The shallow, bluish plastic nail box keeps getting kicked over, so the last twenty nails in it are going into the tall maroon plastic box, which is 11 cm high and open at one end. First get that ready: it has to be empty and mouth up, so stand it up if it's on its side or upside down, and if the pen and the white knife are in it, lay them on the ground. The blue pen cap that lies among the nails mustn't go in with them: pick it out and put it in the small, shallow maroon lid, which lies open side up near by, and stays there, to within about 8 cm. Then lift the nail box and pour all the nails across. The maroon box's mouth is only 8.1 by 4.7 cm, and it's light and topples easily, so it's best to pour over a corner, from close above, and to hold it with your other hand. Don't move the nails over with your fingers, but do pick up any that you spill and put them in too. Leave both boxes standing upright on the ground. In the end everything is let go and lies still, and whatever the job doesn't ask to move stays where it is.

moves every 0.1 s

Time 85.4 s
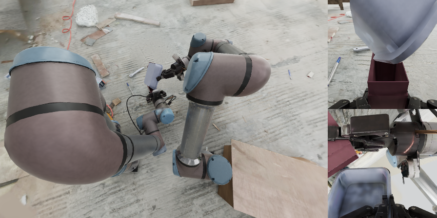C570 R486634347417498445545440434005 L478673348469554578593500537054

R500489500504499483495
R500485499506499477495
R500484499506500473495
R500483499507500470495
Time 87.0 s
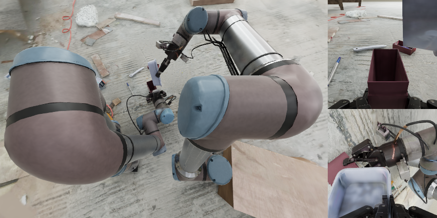C570 R487627347441563449499436423005 L478673348469554578593500537054

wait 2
R500499501500501500495
R501501502499502498495
R502503505497504497495
R503505509494506494495
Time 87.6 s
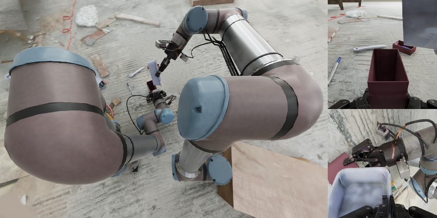C570 R487626347441563449497436423005 L478673348469554578593500537054

R505508514492508492495
R506511518489510489495
R508514522487513487495
R509516525485515484495
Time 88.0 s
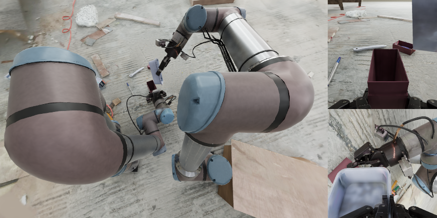C570 R488628351443564449485431429005 L478673348469554578593500537054

R510519528483517482495
R511521530481519480495
R512524533480521478495
R513526534479523476495
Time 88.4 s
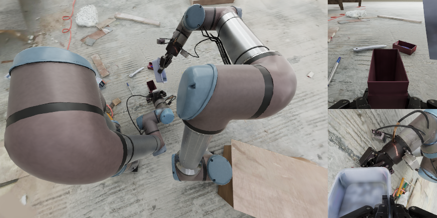C570 R490633358445566448464426444005 L478673348469554578593500537054

R514528536478524475495
R514530537478525474495
R515532537478526473495
R516534537478527472495
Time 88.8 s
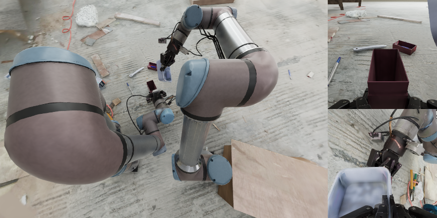C570 R494639367449568447439428467005 L478673348469554578593500537054

R516536537477528471495
R516537537477528471495
R516538536478529470495
R517539535478529470495
